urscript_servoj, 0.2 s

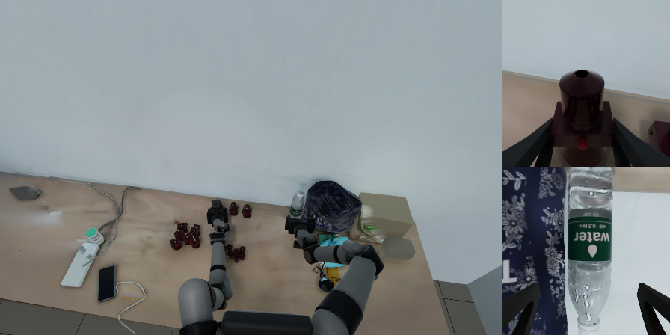R joints -71 30 -115 -78 -74 39 -33, 557 -177 144, 91 -5 -42, 5 100 -1, 84. L joints -6 -9 12 -71 -9 8 0, 652 226 53, 93 13 -35, 14 -99 0, 47. Camera -123 33 1240, 67 2 -74, 4 -100 1
servoj([-1.2395, 0.5215, -2.0038, -1.3675, -1.2893, 0.6732, -0.5723]) # right
rq_move(17) # right
servoj([-0.0970, -0.1631, 0.2144, -1.2332, -0.1548, 0.1357, -0.0008]) # left
rq_move(122) # left

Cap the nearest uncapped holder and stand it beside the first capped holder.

servoj([-1.2327, 0.5241, -2.0041, -1.3653, -1.2871, 0.6726, -0.5702]) # right
rq_move(16) # right
servoj([-0.0959, -0.1631, 0.2112, -1.2338, -0.1584, 0.1382, -0.0065]) # left
rq_move(54) # left
